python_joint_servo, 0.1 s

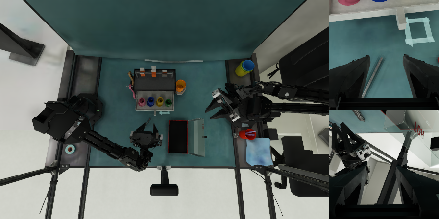R joints -17 -45 60 55 48 77, -52 -208 209, -42 69 -59, -63 -69 -36, 34. L joints -36 30 1 46 94 -131, -98 77 109, 82 -7 -56, -11 -99 -2, 40. Camera -154 5 783, 21 -1 -98, 1 -100 1
right.servo_j([-0.299, -0.789, 1.050, 0.957, 0.837, 1.340])
right.gripper.move(0.034)
left.servo_j([-0.623, 0.527, 0.013, 0.799, 1.640, -2.282])
left.gripper.move(0.040)

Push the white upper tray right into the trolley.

left.servo_j([-0.579, 0.553, -0.056, 0.824, 1.687, -2.266])
